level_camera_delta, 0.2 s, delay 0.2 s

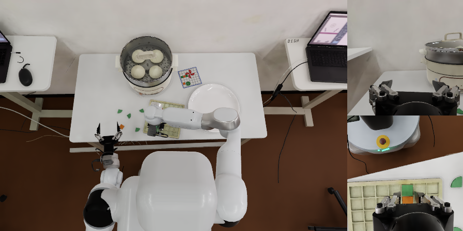R -90 1376 345, -1 100 0, -98 -1 21, 33. L -333 1202 337, -13 18 98, 99 8 12, 90. Camera 1396, 1 95 30, 100 -1 0

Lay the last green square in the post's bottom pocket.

R504499516500500500498
